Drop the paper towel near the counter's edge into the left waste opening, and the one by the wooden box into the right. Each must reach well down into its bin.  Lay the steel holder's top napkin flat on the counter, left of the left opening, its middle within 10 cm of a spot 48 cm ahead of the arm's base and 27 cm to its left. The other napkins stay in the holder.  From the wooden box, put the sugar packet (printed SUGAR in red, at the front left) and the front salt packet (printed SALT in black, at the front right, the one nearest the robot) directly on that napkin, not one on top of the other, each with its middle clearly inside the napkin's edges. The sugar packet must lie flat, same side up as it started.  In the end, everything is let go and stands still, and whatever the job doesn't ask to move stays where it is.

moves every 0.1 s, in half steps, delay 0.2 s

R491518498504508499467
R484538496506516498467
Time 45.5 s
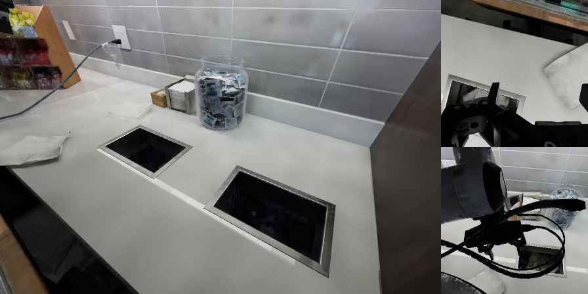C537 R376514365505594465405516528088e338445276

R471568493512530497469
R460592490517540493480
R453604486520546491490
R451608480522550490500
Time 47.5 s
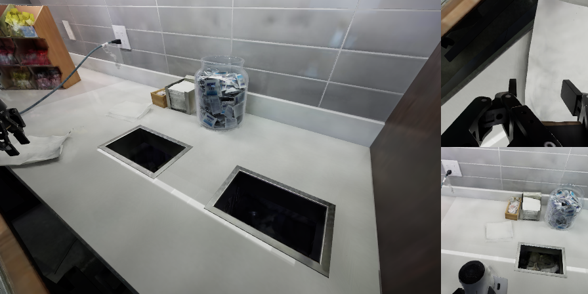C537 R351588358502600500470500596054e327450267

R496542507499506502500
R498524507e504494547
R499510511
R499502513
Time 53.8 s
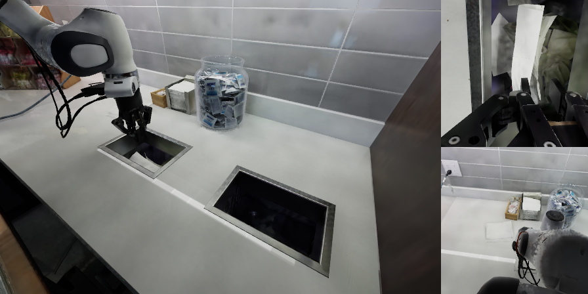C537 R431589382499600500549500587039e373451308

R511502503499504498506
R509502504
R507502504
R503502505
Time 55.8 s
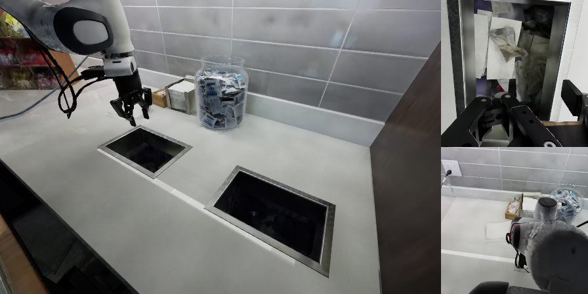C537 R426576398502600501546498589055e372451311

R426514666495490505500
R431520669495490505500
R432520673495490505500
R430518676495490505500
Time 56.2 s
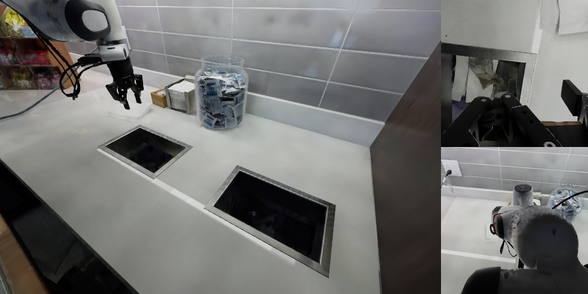C537 R413575422502600502541497591055e375457320

R429518678495492503500
R429518678495492503500
R440550658494492502500
R449580637494492502500
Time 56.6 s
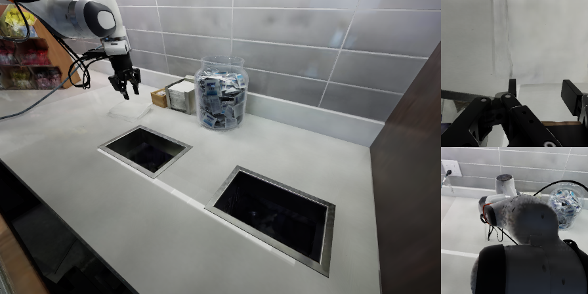C537 R401575447501600502536498593055e379468335

R471604593494494502500
R488614555
R498594525
R502568514
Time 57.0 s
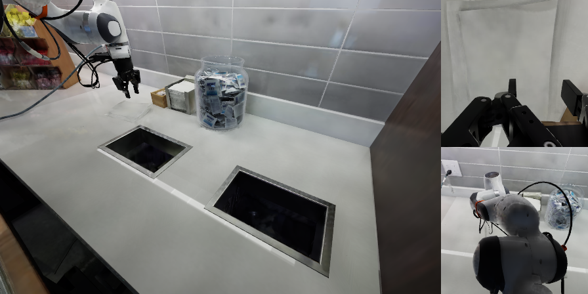C537 R395587463499600501534499594055e380482347

R500534515
R493514514
R491502515
R490502511
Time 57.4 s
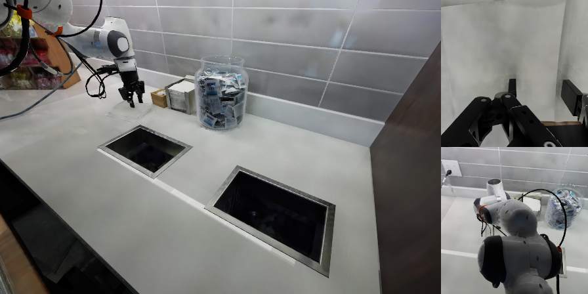C537 R396595463498600499534501594055e382488351

R490504509
R489506507
R491504506
R493504506
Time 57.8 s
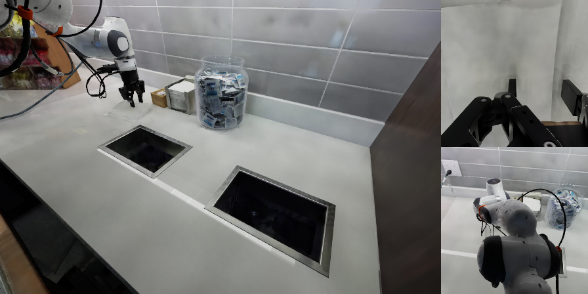C537 R396595464499600500534501594055e381489352

R499502502
hold
hold
hold
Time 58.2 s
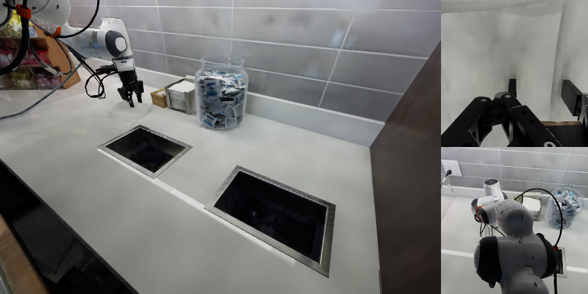C537 R395596464501600500533500594055e380489352

hold
hold
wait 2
R498500501501500502460
R498500501500500500460
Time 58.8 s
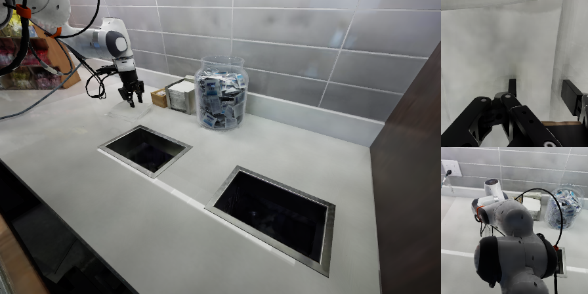C537 R395596464501600500533500594055e380489352

R498500501500500500460
R498500501500500500460
R498500501500500500468
R498500499500500500479
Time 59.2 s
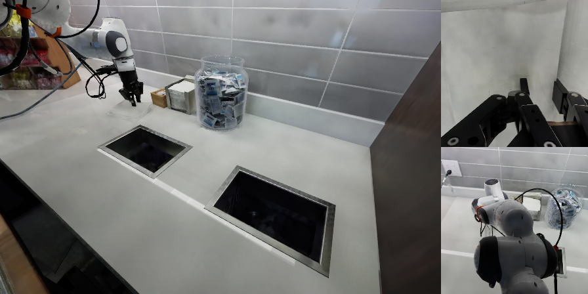C537 R395595465500600500533500594021e380489352

R496504493498500501489
R496506493498500501491
R496506493498500501491
R496502493498500501491
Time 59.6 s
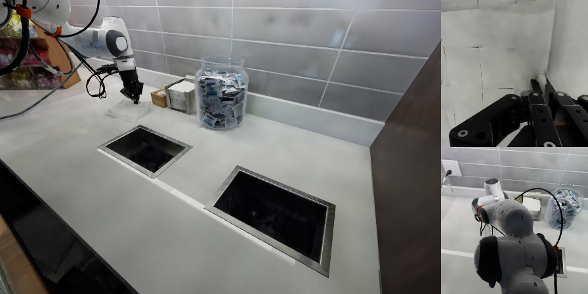C537 R395595465500600500534499594009e380489352

R497496497
R497494497
R499494496
R501496496
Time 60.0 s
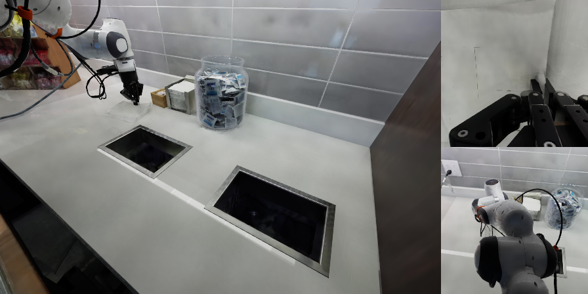C537 R395596465500600500533500594009e380489353

R501496496
R501496496
R501496496
R501496496
R501496496
R501496496
R501496496
R501496496
hold
R508472492
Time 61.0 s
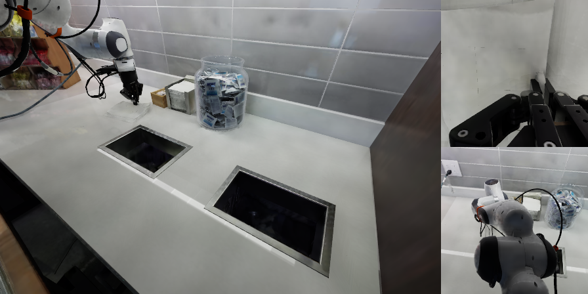C537 R395596465500600500533500594009e380489352

R515448486
R528404472
R535368462502502499491
R541342452
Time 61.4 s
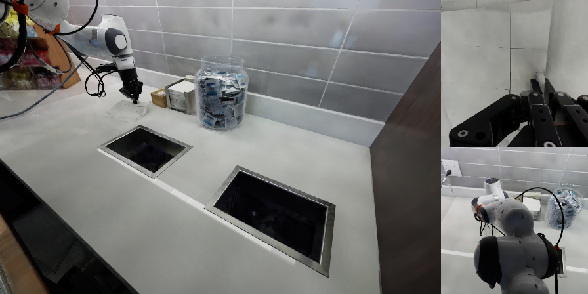C537 R396591463500600499534500594009e380485350

R543332445500502500491
R553340432
R563354424500502500491
R583390406
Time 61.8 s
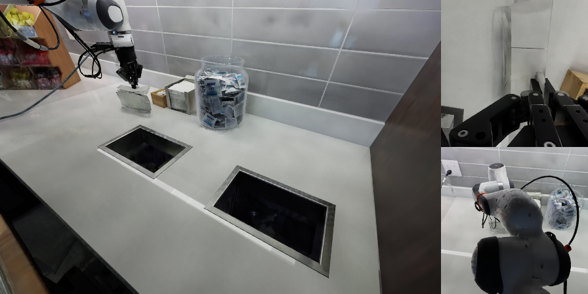C537 R404566457500600500537500593009e379474341

R600420391500502500491
R611456378
R617482372502502499491
R619496371
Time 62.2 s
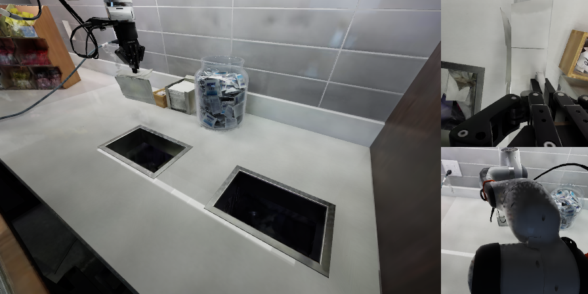C537 R418550442500600499539501592009e379464330

R620500375503502497491
R621498379505502497491
R622496383507502496491
R623494387507500496491
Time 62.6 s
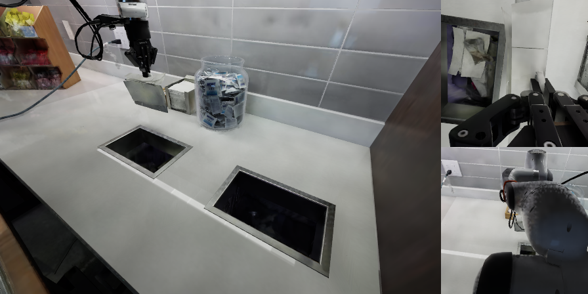C537 R436550421499600497542503591009e379458320

R626494388507500496491
R626494390507500496491
R629494392507500494491
R629496394507500494491
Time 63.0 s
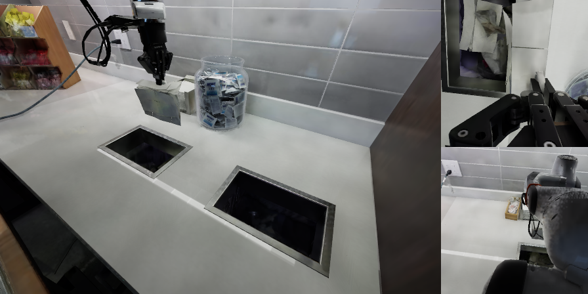C537 R454549400498600497544504590009e380455313

R629496394507500494491
R632496395507498494491
R634494396507498494491
R638492397507498494491
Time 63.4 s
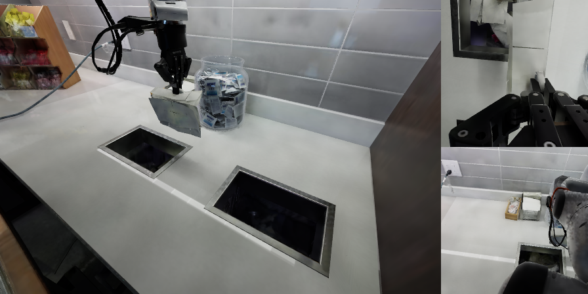C537 R472549380498600497546503589009e382455308

R644492402507500494491
R651494405507500494491
R655500405505500497491
R657504405
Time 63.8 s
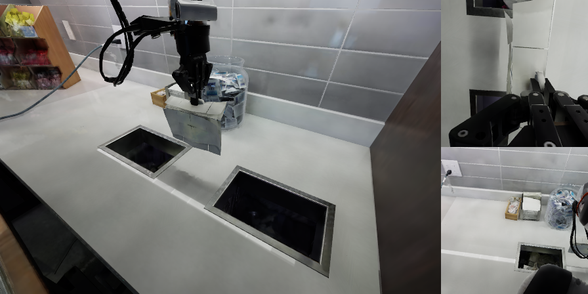C537 R489547360500600498548502588009e387456303

R656506403504498499491
R658506401502500499491e604578502
R659504398e610592500
R660512400502500499491
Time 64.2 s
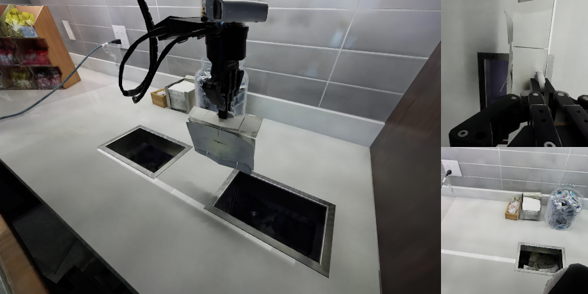C537 R507547341501600499550500587009e395461300

R660520402
R633572430
R606622456
R573666485
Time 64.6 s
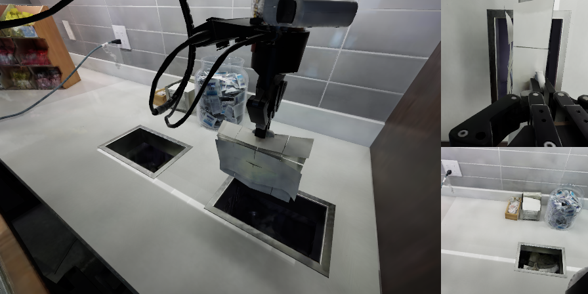C537 R525548323500600500552500585009e406470298

R555686506
R545674515500496494491
R535658514500496494491
R528616513498496492491
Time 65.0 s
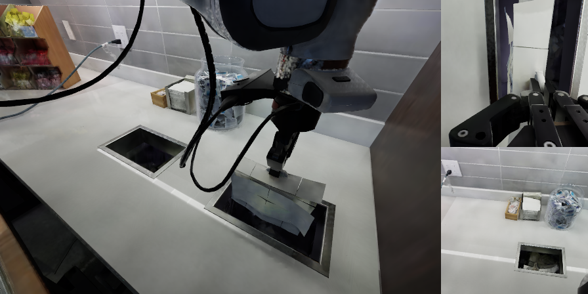C537 R530573320497600501552501585009e415481298

R526582512498496492491
R525546510498496492540
R525522510498496492540
R525512508498496492540
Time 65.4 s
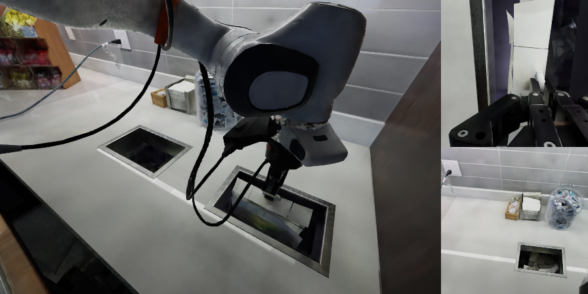C537 R530587321497600501552501585010e419486298

R525510508498496492535
R525510508498496492525
R525510508498496492516
R520510507498496492506
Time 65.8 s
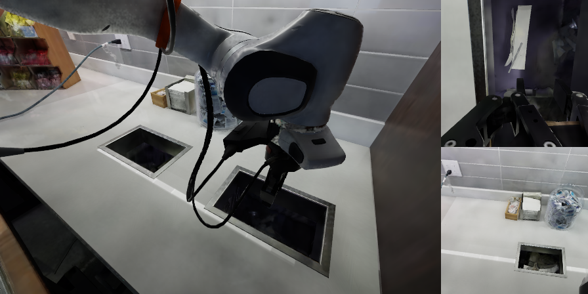C537 R531587321498600501552500585048e419487298

R517510502497496495500
R512508499
R509504496
R507500496
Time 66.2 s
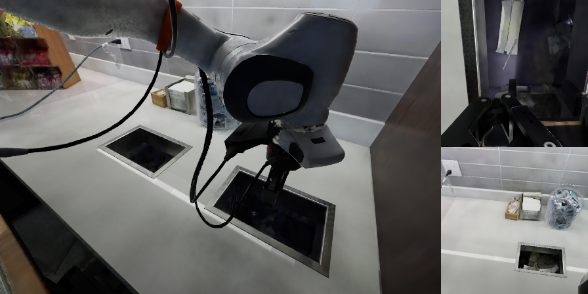C537 R533589322500600501551499586055e419488299

R505498497
hold
hold
hold
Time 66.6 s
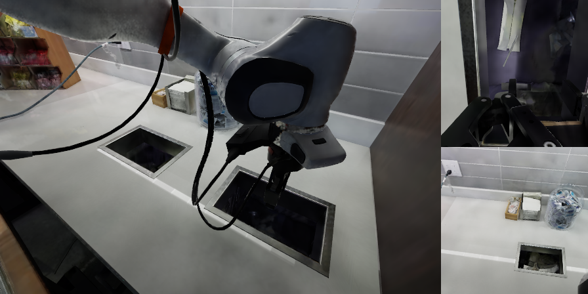C537 R534589321501600500550500586055e420488299

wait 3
R496472501
R496444501
R478402518502502501500
R455370535
R415374570
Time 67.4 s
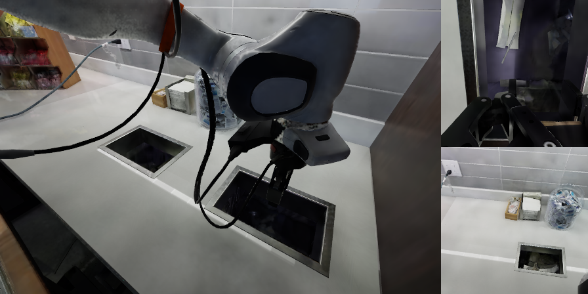C537 R535585322503600500550499586055e418486300

R379394600505502503500
R347432619505504505500
R328462624503506505500
R325478621503508503500
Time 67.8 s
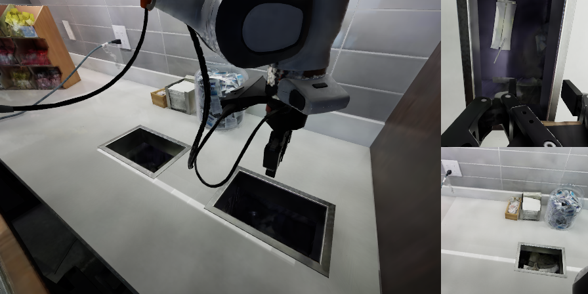C537 R527568334503600501548497588055e412477302

R328484616504508501500
R330484609504508499500
R332480606504508499500
R335478603504508499500
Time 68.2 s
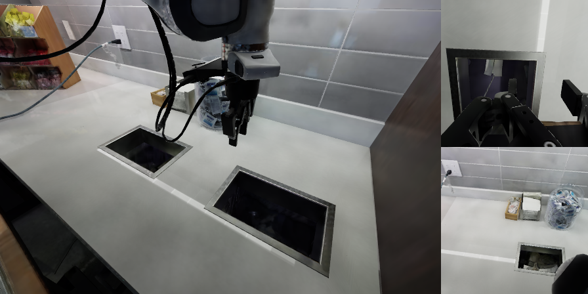C537 R507566356502600502548497587055e400466306

R337478605503508497500
R341478604503508497500
R343480603503508497500
R345482603503508497500
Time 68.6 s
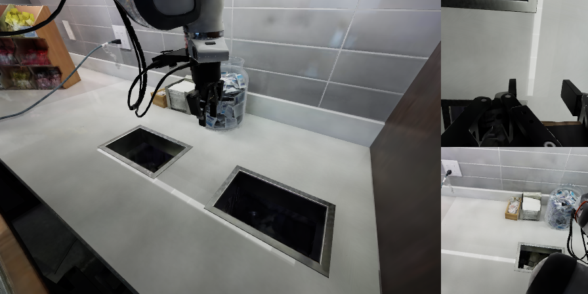C537 R486563375502600504549496587055e390460309

R349482602503508497500
R361484607503508495500
R373484614501508496500
R399486628501508496500
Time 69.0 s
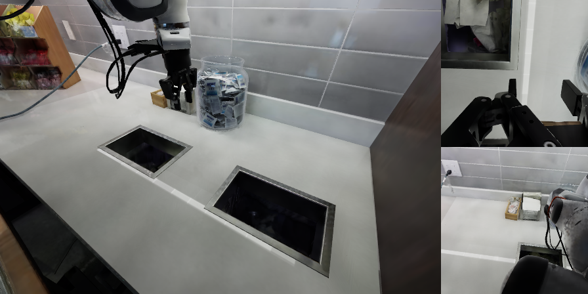C537 R465561395502600505549494587055e382456313

R421490641503508495500
R459492658503508497500
R485500669502508499500
R505508677501508502500e553600614
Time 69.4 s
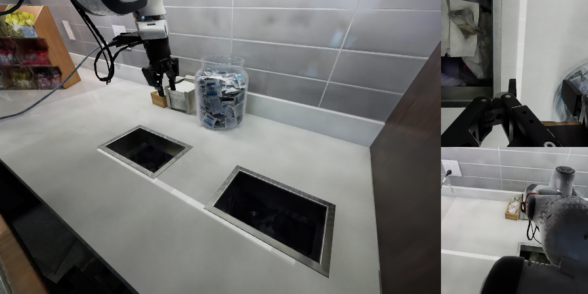C537 R451558415505600507549491587055e380458319

R515512682501508504500e555626630
R518526679499506502500
R519536675499506502500
R517560626499508502500
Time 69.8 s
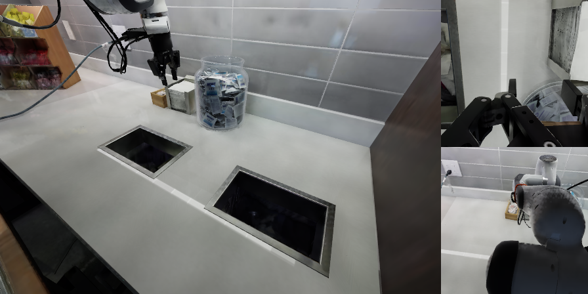C537 R450558440506599509550490586055e385470332

R520570586502508499500
R522558544502508499500
R515544517500508500500
R508520508500506500500
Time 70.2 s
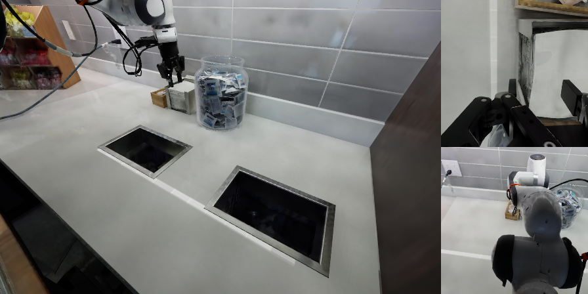C537 R451569455505600508550491586055e389486345

R502504508
R500496508
R498494507
R497496505
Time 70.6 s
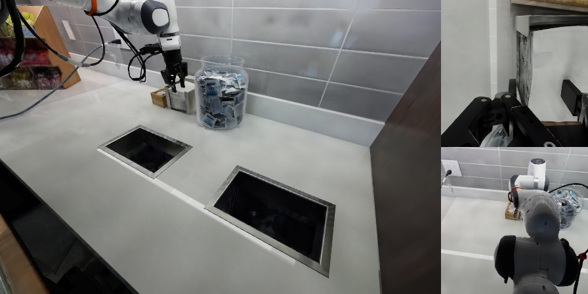C537 R453572456505600507550491586055e390490347

R497498503
hold
hold
hold
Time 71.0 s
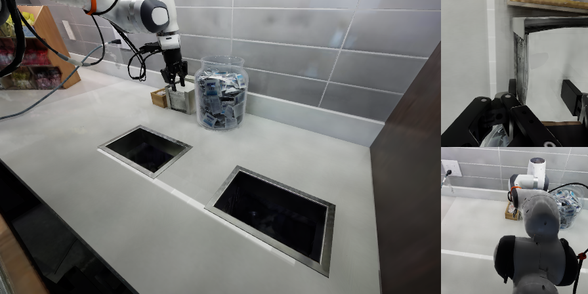C537 R452571457505600508552490585055e390490347

hold
hold
hold
R498500499500500500460
R498500499500500500460
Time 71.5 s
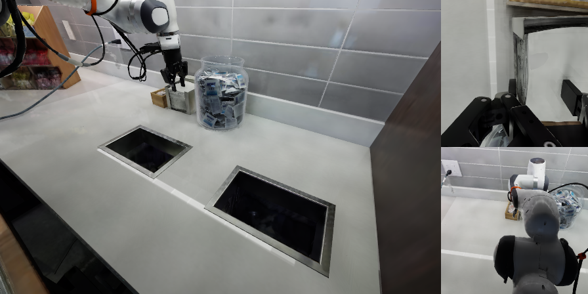C537 R453571457505600508552491585055e390490347

R498500499500500500460
R498500499500500500460
R499500498500500500469
R499500498500500500479
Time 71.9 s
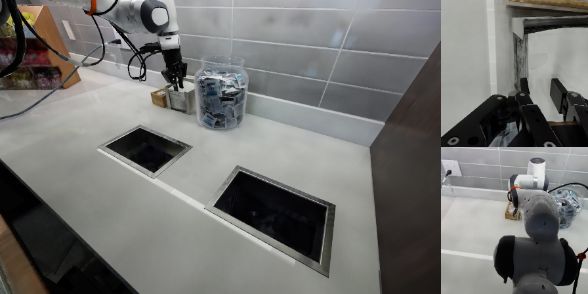C537 R453571457505600508552491585021e390490347

R499500498500500500489
R499500498500500500491
R499500498500500500491
R499500498500500500491
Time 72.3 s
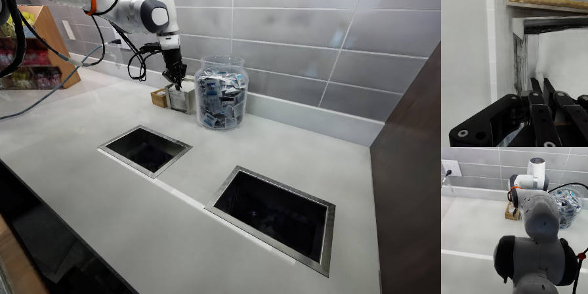C537 R453571457505600508552491585009e390490347

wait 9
R497474495
R493448489
R482422480
R469406469
R437400450495502505491
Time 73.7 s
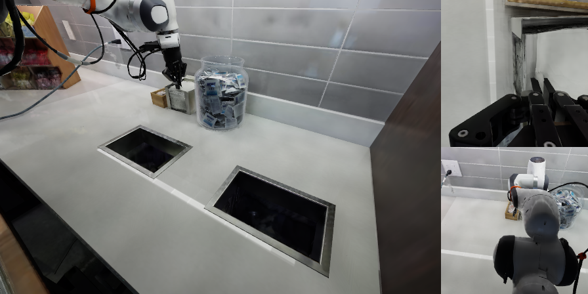C537 R453567457506599509552489585009e389487346

R410400435493502506491
R374420436494502508491
R345440439494502510491
R324472453492502510491
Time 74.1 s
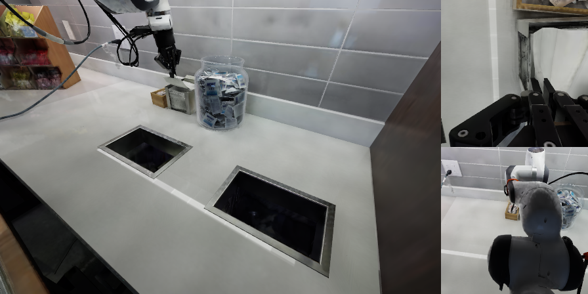C537 R445553452507599507553490584009e384477341

R318498469494504508491
R320514483496504507491
R327522494498504507491
R333524501500504506491
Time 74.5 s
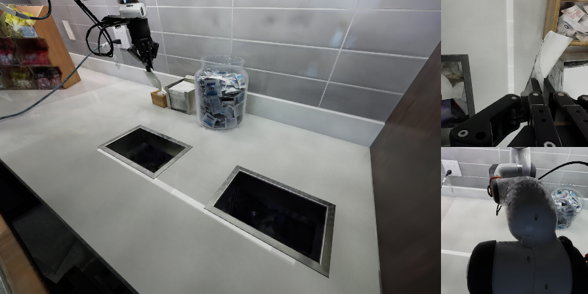C537 R420550448504600503554496584009e376466335

R338520503500504506491
R343526500500504506491
R348532495500504506491
R371544480
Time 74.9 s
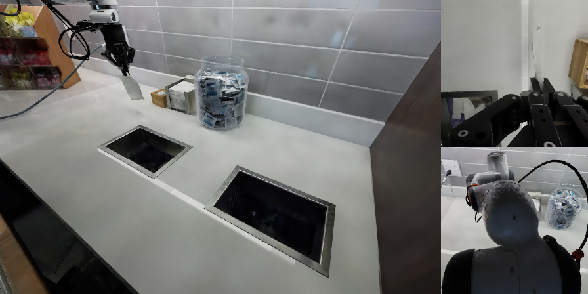C537 R395555448502600499556499583009e368462333

R391554471
R416562456
R432568446
R442572439505502503491
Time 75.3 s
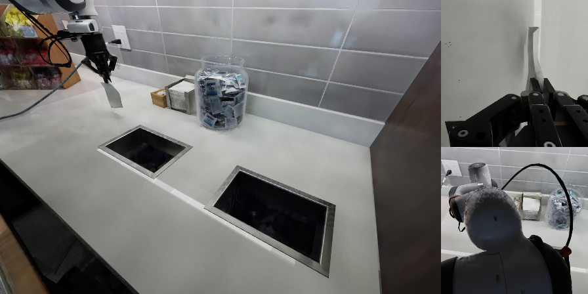C537 R378564444501600498556501583009e364460332

R446572436505500503491
R445568434507500502491
R443566432507500502491
R444556436506500500491
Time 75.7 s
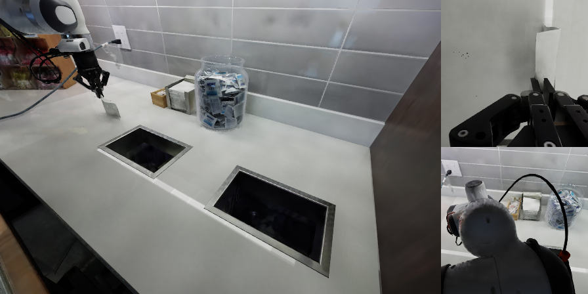C537 R371578434501600497556502583009e362457329

R445548440
R448540443
R450534445
R453532446
